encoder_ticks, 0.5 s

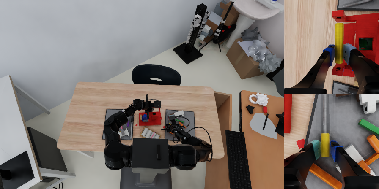R joints 25 42 -66 76 61 -23 -18, 282 -165 20, 49 9 -86, 17 -99 -1, 12. L joints -58 -15 71 59 -26 -36 28, 380 -27 132, 26 -48 -84, -96 -7 -26, 13. Camera -111 17 1246, 47 2 -88, 2 -100 -2
2328,2529,1295,2908,2741,1791,1842,12,1386,1875,2860,2717,1754,1639,2367,13

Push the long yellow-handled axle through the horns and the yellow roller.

2334,2560,1298,2967,2742,1767,1818,0,1386,1875,2860,2717,1754,1639,2367,0
